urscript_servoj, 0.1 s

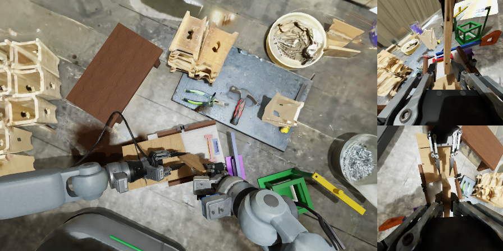R joints 44 43 -110 112 27 -10 -27, 385 -110 291, 10 38 -92, 85 46 28, 12. L joints 53 -45 33 -104 -13 5 -1, 377 -39 222, 53 -73 -43, -85 -45 -28, 35. Camera 423 -39 1003, 8 4 -100, 41 -91 0
servoj([0.7623, 0.7555, -1.9263, 1.9541, 0.4742, -0.1686, -0.4626]) # right
rq_move(225) # right
servoj([0.9193, -0.7805, 0.5742, -1.8093, -0.2202, 0.0930, -0.0241]) # left
rq_move(168) # left

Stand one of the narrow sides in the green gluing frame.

servoj([0.8156, 0.6869, -1.9911, 1.9575, 0.3946, -0.1360, -0.5054]) # right
rq_move(255) # right
servoj([0.9769, -0.6662, 0.5788, -1.8715, -0.1409, 0.0067, -0.0758]) # left
rq_move(166) # left
